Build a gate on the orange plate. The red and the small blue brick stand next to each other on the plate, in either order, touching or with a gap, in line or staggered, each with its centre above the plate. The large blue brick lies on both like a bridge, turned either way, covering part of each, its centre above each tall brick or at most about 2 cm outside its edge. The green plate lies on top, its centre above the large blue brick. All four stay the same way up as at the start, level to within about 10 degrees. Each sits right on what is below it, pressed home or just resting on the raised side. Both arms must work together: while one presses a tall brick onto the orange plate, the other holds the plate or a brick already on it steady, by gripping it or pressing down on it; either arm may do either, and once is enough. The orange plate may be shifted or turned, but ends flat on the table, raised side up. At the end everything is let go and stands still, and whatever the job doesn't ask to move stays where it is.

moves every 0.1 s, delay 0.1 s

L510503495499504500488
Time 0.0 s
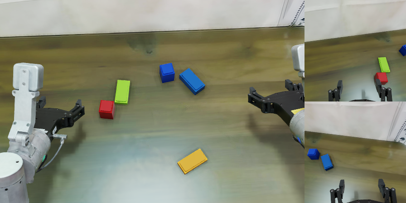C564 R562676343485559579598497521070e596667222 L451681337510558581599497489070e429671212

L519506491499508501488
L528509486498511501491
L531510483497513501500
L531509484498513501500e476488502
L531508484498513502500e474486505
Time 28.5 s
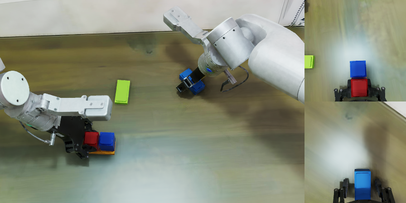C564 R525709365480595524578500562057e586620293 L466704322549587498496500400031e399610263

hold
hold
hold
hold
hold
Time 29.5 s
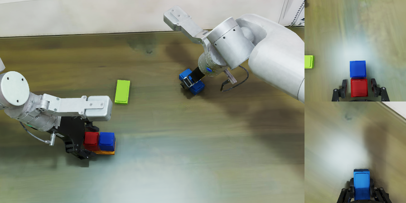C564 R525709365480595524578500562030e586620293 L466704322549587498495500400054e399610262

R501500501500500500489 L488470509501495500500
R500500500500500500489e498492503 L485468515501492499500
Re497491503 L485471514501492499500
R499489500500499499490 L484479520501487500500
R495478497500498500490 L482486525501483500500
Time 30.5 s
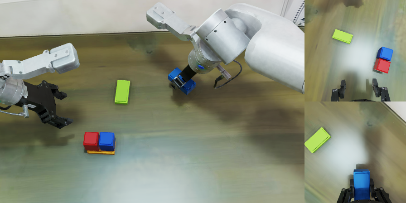C564 R516698359478595522569500572031e587612294 L451689337546587516533500406057e394606256

R472489477500487500490e492477506 L488497519500487500500e499507499
R472489478500487500490 L488497518500487500500e500508499
R472490478500487500490 L489498519501487499500
R471493477499487500490 L488498518501487499500
R471495476499488500490 L487497518500487500500
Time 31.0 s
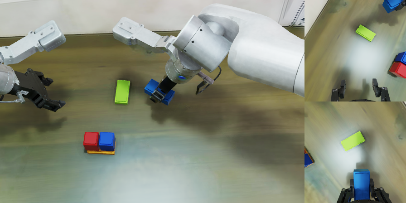C564 R504693349474595517553500585031e584606296 L445688345542587526553500415057e394608256

R472495476500488500490 L487496518500487500500
R472496476499487500490e481481504 L489495519500488500500
R472497476499487499490e478480504 L491496515500490500500
R473496479500487499490 L494496512501493500500
R472497478500488500490 L495496509500494499500
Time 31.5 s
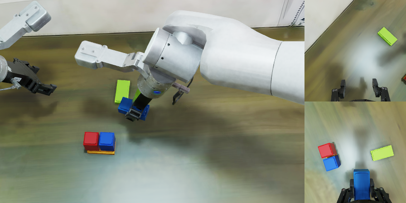C564 R488689336470595510531500595031e575600298 L438687354535587535571500429057e395609258

R474500478500489499490 L498497505500496499500
R476502480499490499490 L500498503
R480503484499491500490
R486502489500493500490 L501498500
R490502491500495499490 L501498500
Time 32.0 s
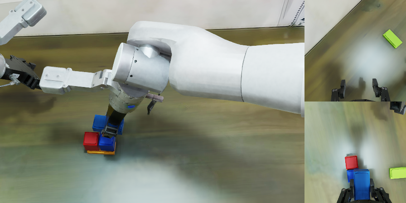C564 R476689326469595504513500599031e566598298 L437687356533587537574500433057e395609258

R495502495 L501498500
R497504496499499500490
R497506497499499500490
R497507496499498499490
R497507495
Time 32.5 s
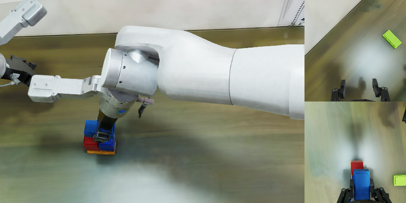C564 R472689324469595503508499600031e562598298 L437686356534587537574500433057e395609258

R497507496499499500490
R497507496499498500490
R498507496
R500505497
R502504499
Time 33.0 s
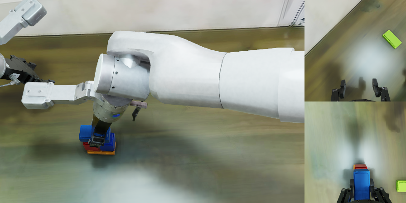C564 R469690322469595502505499600031e559598297 L437686356534587537574500433057e395609258

R503503500
R503503499
R503504499
R503504499
R502502500
hold
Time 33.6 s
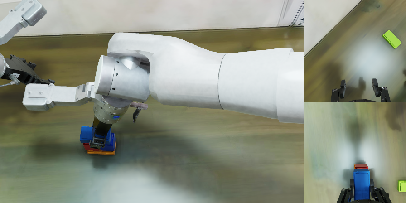C564 R469691322469595502505500600031e559599297 L437686356534587537574500433057e395609258

hold
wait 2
R501503500
R502506500
R502506500
R502507500
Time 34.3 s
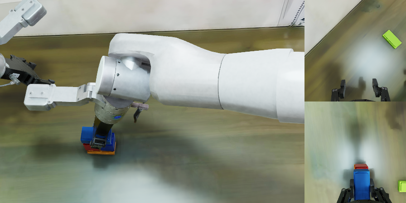C564 R470692322469595501505500600031e559599297 L437686356534587537574500433057e395609258

R501507501
R501507500
R500506500
R500506500e502511500
R501505500e502510500
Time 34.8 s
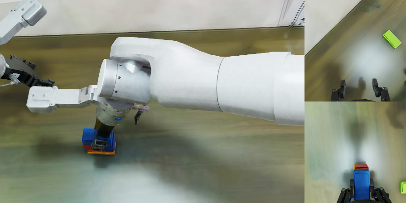C564 R470695322469595502505500600031e559600297 L437686356534587537574500433057e395609258

R500503498
hold
hold
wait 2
R500500500500500500528
R500499501500500500528
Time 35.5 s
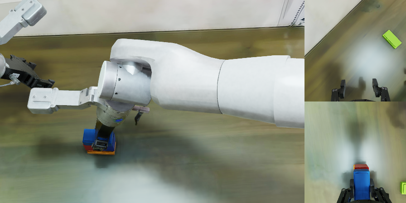C564 R470696322469595502505500600033e560602297 L437686356534587537574500433057e395609258

R502489500500500500521
R504480500500500500505
R511473505501502500500
R519471510501504500500
R520473512501505500500
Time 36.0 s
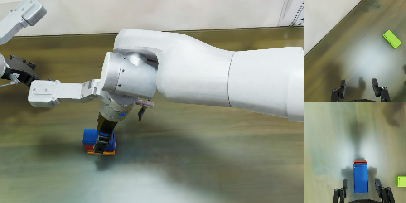C564 R473689323469595502507501600057e563598298 L437686356534587537574500433057e395609258

R524478514501506500500 L506503500500497500500
R528482515500507500500 L513505500500494500500
R528485516500508500500 L517507498499495500500
R528486517501508500500 L526508497499492500500
R529487517501508500500 L532509497499488501500
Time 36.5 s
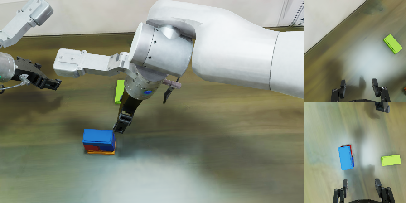C564 R485679330470595505519500598057e574593297 L441687356530587540580500440057e396612259

R529488517501508500500e518484495 L535510494499489500500
R529488517500508500500e517482494 L536509495499489500500
R532487519501508499500 L536510495499488500500
R529488517501508500500 L536509495499490500500
R529488516501508500500 L535509495499489500500
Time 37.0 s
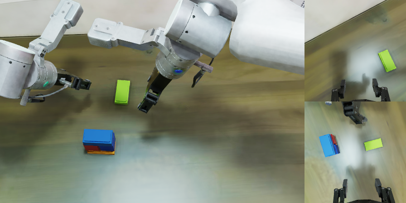C564 R499674339471595510532500595057e584588295 L456691356519588545592501460057e401620263

R531487517500509500500e514485493 L536509497499488500500
R529487517500508500500e511483493 L536509495499490499500
R523489515501506499500 L533512497499490499500
R514491510501504500500 L529514499499490500500
R511494506501503500500 L525515499499492500500
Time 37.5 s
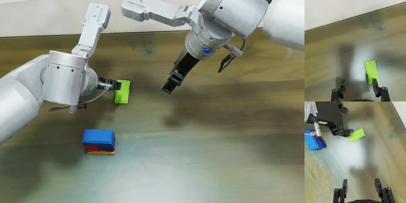C564 R511669346472595513544500590057e590583293 L472695356509588547598500481057e410627269

R510495505e500487497 L520513499499493500500
R507497503500502499500e496485497 L514510498499495500500
R504497503 L510510499
R500497502 L505511501500498501500
L503512501
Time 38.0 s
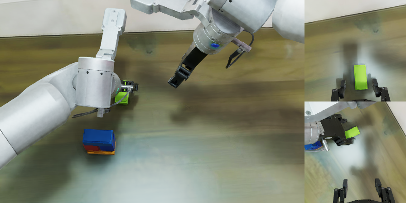C564 R514667348473595514547500588057e590579291 L479699356505588547599500490057e417631273

L503511500
Re494489498 L502510500499499500500
Re494488498 L503509500
R501499501 L503509500500499500500
L502507500
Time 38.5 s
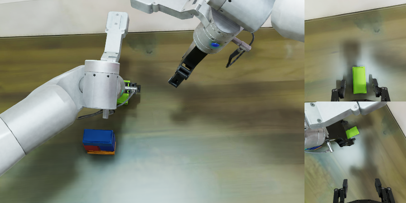C564 R515667348473595515547499588057e589577291 L480703357504588547600500492057e420632274

L501505499
L501503499
L501503499
L500503499
L500502500
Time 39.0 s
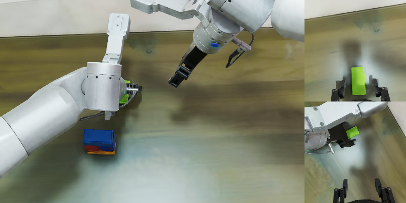C564 R515667348473595515547499588057e589577291 L481704357504588547600500492057e420633274

hold
hold
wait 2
L500505501
L500508501500499500500
L499509501
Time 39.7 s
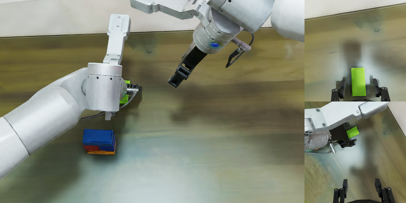C564 R515667348473595515547500588057e589576291 L481705357504588547600500492057e421633274

L500505501
L499505501
L500506501
L500508501
L500507502
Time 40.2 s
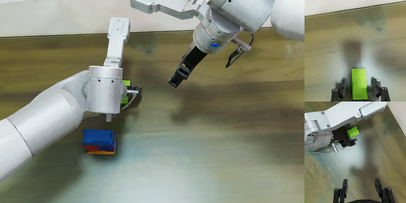C564 R515667348473595515547500588057e589576291 L481708358503588547600500493057e422634274

L500504501
hold
hold
hold
hold
L500500500499500500461
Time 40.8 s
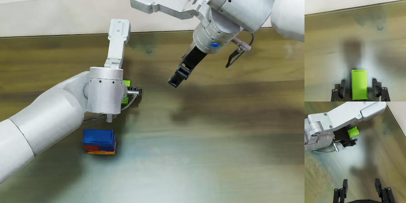C564 R515667348473595515547500588057e589576291 L481710358503588547600500493057e422635274

L500499500499500500461
L500499500500500500472
L501499500500500500489
L500499500500500500489
L500499500500500500489
L500489499500501500490
L499478498500503500490
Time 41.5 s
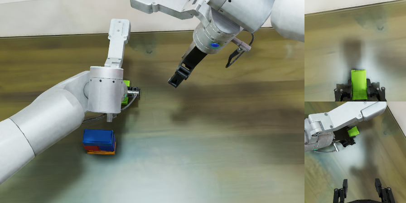C564 R515667348473595515547500588057e589576291 L481710358503589546600500493030e422634274

L496471495501509500490
L494471491501515500490
L492476489501518500490
L491481488501518500490
L490486487500517500490
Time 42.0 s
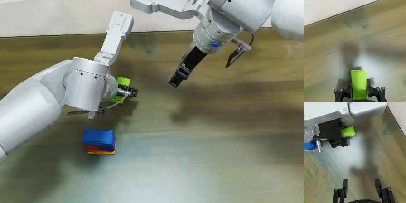C564 R515667348473595515547500588057e589576291 L480698353514588544595500470030e413628272

L491487487500517500490
L491488487500517501490
L491489486501517501490
L491489487501517500490
L491490486500517500490
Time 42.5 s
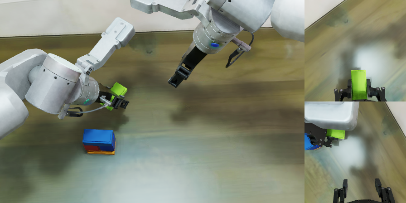C564 R515667348473595515547500588057e589576291 L478692345528588538580500441030e405620267

L491491487500517501490
L491491487500518501490
L492491487500518500490
L491492488501517500490
L491493487501517501490
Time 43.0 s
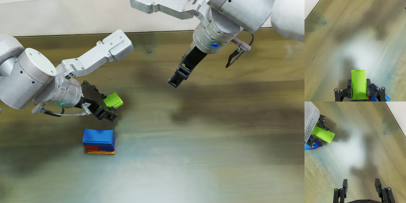C564 R515667348473595515547500588057e589576291 L475688338539588526556499417030e400612263

L492493487500517501490
L493493487500517500490
L492494488501517500490
L491496488501517500490
L492496489500516500490
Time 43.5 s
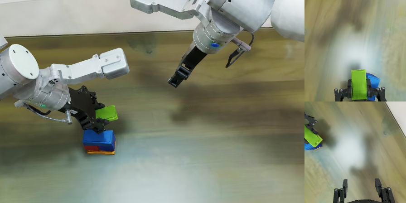C564 R515667348473595515547500588057e589576291 L473685330545588514530500404030e398606261

L494498494500509501490
L496499495500508501490
L497500492500510500490
L497500494501510500490
L497500496500507500490
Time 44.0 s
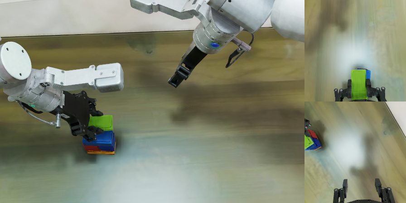C564 R515667348473595515547500588057e589576291 L471684325547588503506500400030e397604261

L498502497500505500490
L500505497500505501490
L501506496500505501490
L501505497500503500490
L499503498
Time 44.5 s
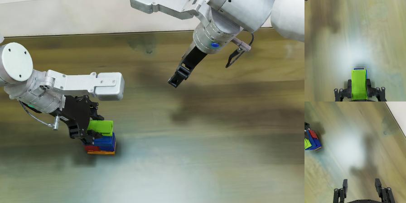C564 R515667348473595515547500588057e589576291 L472685323547588498496500400030e398604262

L498502499
L498502500
L498502500
L498501500
hold
hold
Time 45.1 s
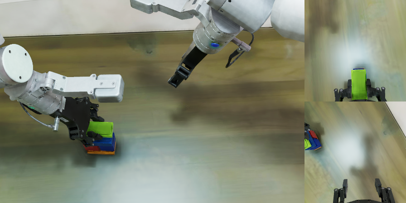C564 R515667348473595515547500588057e589576291 L471686323547588498496500400030e398604262

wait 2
L500504500
L500507500
L500506500
L501505500
L502506500
L502506500
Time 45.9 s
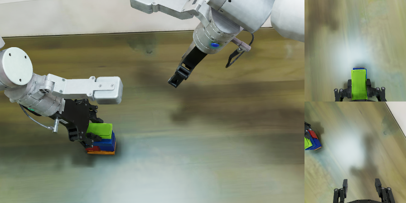C564 R515667348473595515547500588057e589576291 L471688323547588498496500400030e398605262

L501506500
L501505500
L501504499
L502501500
hold
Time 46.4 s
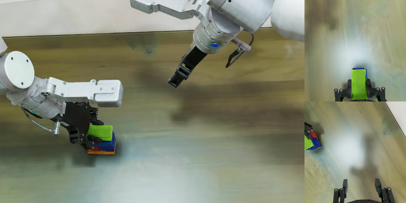C564 R515667348473595515547500588057e589576291 L471691323547588498496500400030e398606262

hold
hold
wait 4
L500500500500500500528
L500499500500500500528
L497490500500500500521
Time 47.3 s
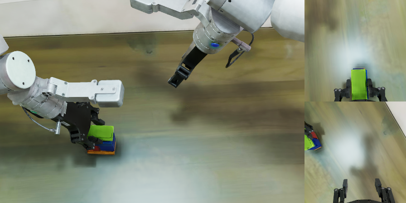C564 R515667348473595515547500588057e589576291 L471691323547588498496500400044e399605262

L494482500500500500505
L497466502
L502456502
L508460503
L510471502
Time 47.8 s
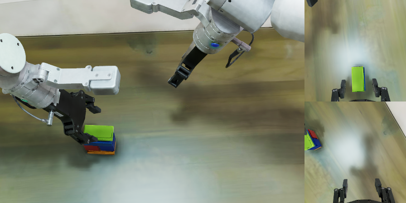C564 R515667348473595515547500588057e589576291 L471678323547588498496499400057e397601261

L506485500
L503494500
hold
hold
hold
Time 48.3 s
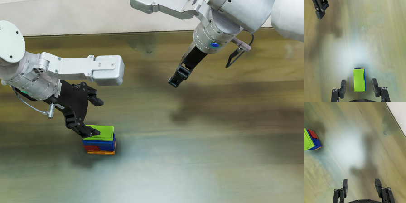C564 R515667348473595515547500588057e589576291 L472673323547588498496500400057e398599261

hold
hold
hold
hold
hold
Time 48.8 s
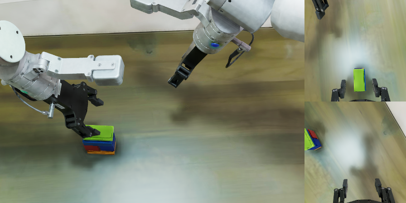C564 R515667348473595515547500588057e589576291 L472673323547588498496500400057e398599261

hold
hold
hold
hold
hold
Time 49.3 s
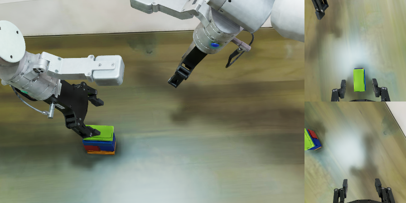C564 R515667348473595515547500588057e589576291 L472673323547588498496500400057e398599261

done
